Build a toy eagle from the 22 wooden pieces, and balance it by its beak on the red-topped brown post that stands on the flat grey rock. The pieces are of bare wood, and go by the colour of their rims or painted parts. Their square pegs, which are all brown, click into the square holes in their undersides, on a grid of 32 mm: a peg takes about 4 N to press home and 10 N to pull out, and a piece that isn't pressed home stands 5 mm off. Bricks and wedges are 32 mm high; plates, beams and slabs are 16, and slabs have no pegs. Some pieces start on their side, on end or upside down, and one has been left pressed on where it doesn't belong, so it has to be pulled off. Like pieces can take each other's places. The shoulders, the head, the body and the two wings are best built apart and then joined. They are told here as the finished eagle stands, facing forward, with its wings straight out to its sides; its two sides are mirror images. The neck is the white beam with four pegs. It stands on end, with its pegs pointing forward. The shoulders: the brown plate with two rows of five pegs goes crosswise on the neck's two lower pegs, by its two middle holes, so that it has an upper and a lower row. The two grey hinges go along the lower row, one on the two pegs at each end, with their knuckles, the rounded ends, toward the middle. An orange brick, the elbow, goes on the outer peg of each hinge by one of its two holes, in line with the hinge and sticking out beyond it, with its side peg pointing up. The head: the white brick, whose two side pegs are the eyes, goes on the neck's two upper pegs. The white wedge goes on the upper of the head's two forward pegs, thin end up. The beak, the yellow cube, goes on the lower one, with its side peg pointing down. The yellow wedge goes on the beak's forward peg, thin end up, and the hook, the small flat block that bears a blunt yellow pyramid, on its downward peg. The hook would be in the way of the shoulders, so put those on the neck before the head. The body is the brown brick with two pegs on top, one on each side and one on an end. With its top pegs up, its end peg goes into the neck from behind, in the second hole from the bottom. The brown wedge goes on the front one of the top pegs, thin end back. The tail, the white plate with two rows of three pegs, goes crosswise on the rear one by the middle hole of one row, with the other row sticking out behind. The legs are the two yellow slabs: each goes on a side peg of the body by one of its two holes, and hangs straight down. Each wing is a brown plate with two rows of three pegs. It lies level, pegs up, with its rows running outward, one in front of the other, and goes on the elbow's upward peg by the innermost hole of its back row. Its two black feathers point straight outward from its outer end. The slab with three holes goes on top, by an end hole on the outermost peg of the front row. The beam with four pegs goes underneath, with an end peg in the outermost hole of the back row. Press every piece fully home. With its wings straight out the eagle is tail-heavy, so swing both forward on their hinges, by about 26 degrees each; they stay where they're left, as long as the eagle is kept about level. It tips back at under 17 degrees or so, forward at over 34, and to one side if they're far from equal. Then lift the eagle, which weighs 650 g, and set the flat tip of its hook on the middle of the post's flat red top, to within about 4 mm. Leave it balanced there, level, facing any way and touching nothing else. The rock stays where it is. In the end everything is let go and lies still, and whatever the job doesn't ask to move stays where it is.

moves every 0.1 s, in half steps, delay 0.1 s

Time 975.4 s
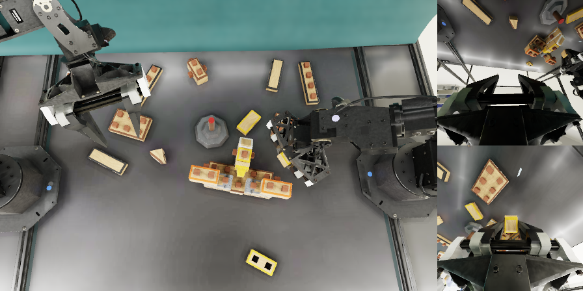C573 R538655291498600507563506423030 L460616289519586452594498534050

R419418485518422502490
R420412481518422502490
R426418480518426502490
R432424481518432504490
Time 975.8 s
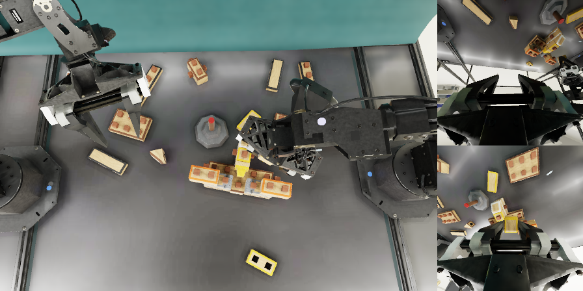C573 R527644289494599513590511457030 L460616289519586452594498534050

R445468490514454504490
R458506498509472505490
R473526506505488505490
R480526511503494506490
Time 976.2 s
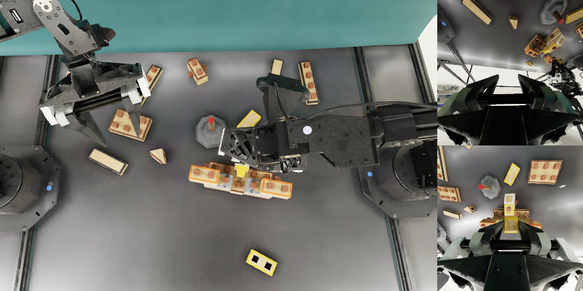C573 R519642288491598518598512483030 L460616289519586452594498534050

R492524511
R494520511
R496514512
R497506508
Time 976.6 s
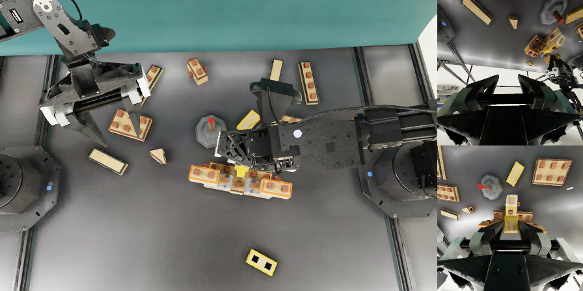C573 R518647289489598518598513485030 L460616289519586452594498534050

R497500506
R495496503
R497494504
R495492503
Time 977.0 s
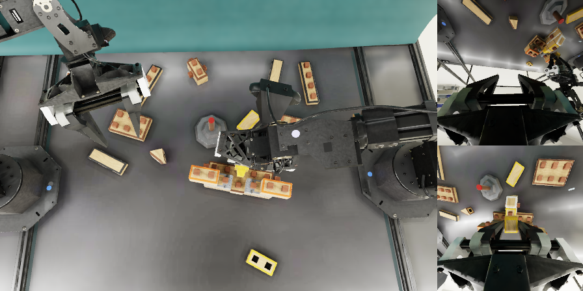C573 R518648290489598518598513485030 L460616289519586452594498534050

R497492504
R496492501
R495490503
R496492501
R495492503
R496494501
R496490501
R496492501
R498492502
R498494502
R498492502
R497494504
R498492500
R500494502
R500494502
R498494502
R498492502
R500492502
R498492502
R498492500
R498492502
R499498504
R501502508
R500504512
R501508510
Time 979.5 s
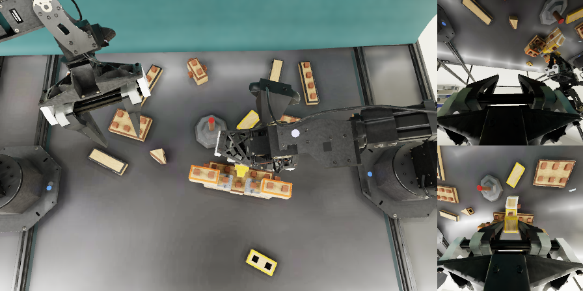C573 R518649290489598518598514485030 L460616289519586452594498534050

R499506508
R501508504
R502508502
R502508502
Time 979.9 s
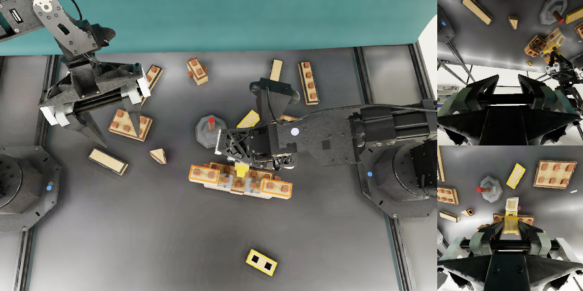C573 R518650291488598518598515485030 L460616289519586452594498534050

R499508504
R500508500
R501504504
R502504502
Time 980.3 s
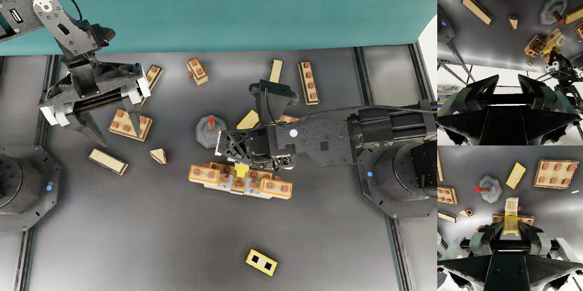C573 R518652291488598518598515486030 L460616289519586452594498534050

R499504504
R499504504
R500504502
R500504502
